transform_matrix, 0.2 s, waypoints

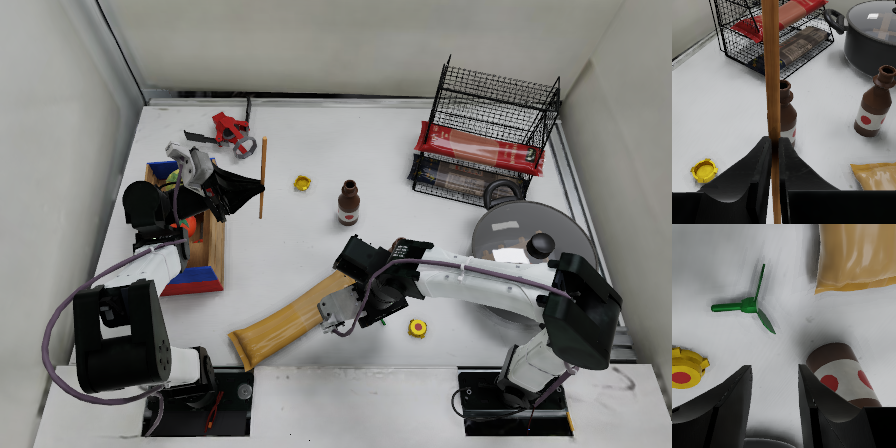R 169 -55 67, 10 16 -98, 89 44 16, 29. L 325 189 245, 40 -91 9, -92 -40 0, 6. Camera -155 46 951, 49 -1 -87, 0 -100 1
right matrix: -0.454 0.886 0.100 0.169 0.885 0.435 0.163 -0.055 0.101 0.162 -0.982 0.067; gripper: 0.029
left matrix: -0.034 -0.918 0.395 0.325 0.085 -0.397 -0.914 0.189 0.996 0.002 0.091 0.245; gripper: 0.006

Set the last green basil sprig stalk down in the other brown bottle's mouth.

right matrix: -0.182 0.977 0.113 0.166 0.976 0.165 0.144 -0.059 0.122 0.136 -0.983 0.063; gripper: 0.030
left gripper: 0.000
